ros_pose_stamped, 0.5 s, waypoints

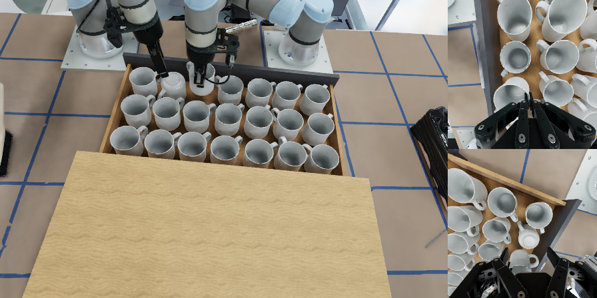R 252 -111 173, -5 17 -98, -97 -26 0, 87. L 278 0 135, -6 -1 -100, 100 -8 -6, 7. Camera 878 14 795, -49 7 -87, 2 100 7
right_pose: {position: {x: 0.2519, y: -0.1109, z: 0.1734}, orientation: {x: -0.790, y: 0.606, z: 0.071, w: 0.052}}
right_gripper: {position: 0.0872}
left_pose: {position: {x: 0.2781, y: -0.0003, z: 0.1347}, orientation: {x: -0.736, y: -0.677, z: 0.025, w: 0.014}}
left_gripper: {position: 0.0073}

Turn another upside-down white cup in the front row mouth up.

right_pose: {position: {x: 0.2460, y: -0.1028, z: 0.1574}, orientation: {x: -0.790, y: 0.607, z: 0.070, w: 0.051}}
right_gripper: {position: 0.0876}
left_pose: {position: {x: 0.2781, y: -0.0003, z: 0.1147}, orientation: {x: -0.736, y: -0.677, z: 0.026, w: 0.016}}
left_gripper: {position: 0.0001}
